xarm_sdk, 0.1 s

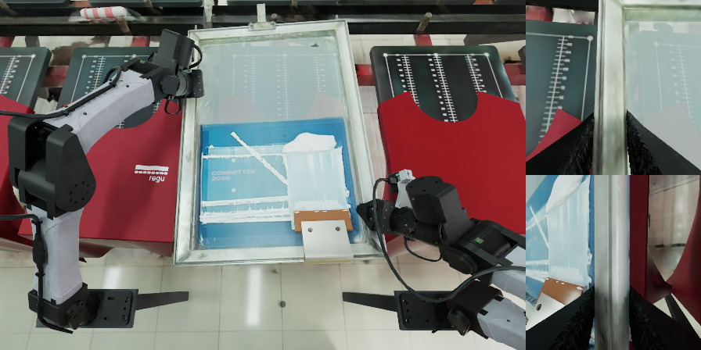R 212 -233 64, 42 42 -80, 2 -89 -46, 39. L 563 205 62, 59 -3 -81, 3 -100 5, 35. Camera 49 2 714, 36 1 -93, 1 -100 -1
right.set_servo_cartesian([212.3, -233.4, 63.7, -150.4, -22.4, -10.7])
right.set_gripper_position(351)
left.set_servo_cartesian([563.0, 205.1, 62.4, 176.4, -35.8, 3.6])
left.set_gripper_position(316)

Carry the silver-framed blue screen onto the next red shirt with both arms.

right.set_servo_cartesian([209.2, -270.4, 54.4, -148.1, -21.6, -11.6])
right.set_gripper_position(0)
left.set_servo_cartesian([576.8, 168.3, 58.0, 179.5, -37.8, 1.6])
left.set_gripper_position(0)
